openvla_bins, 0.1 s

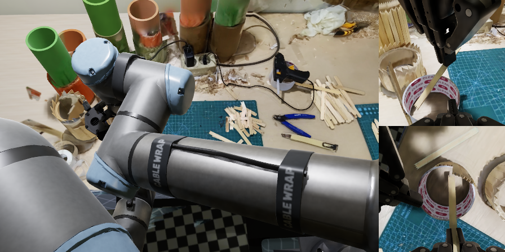R -103 7 727, 16 36 92, -56 -73 39, 8. L -104 81 730, 7 -55 83, 99 11 -2, 0. Camera 767, 3 -39 -92

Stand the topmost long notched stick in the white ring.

128 129 129 128 128 128 0 128 128 128 128 128 128 0
